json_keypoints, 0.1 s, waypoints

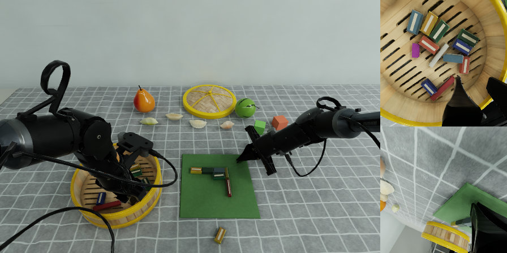R 382 -130 19, 10 60 -79, -89 -30 -34, 0. L 247 171 72, 5 -6 -100, -55 -84 2, 42. Camera 4 27 507, 73 -1 -68, -1 -100 0
{"right": {"points": [369.8, -202.3, 114.5, 390.5, -127.2, 22.7, 372.7, -133.2, 15.9]}, "left": {"points": [240.4, 177.5, 191.4, 229.9, 144.6, 72.4, 263.7, 196.6, 71.2]}}

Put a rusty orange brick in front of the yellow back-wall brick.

{"right": {"points": [369.9, -201.5, 115.4, 390.0, -127.3, 22.6, 372.2, -133.5, 16.0]}, "left": {"points": [243.7, 177.6, 191.4, 235.2, 145.0, 72.2, 268.8, 196.5, 71.6]}}
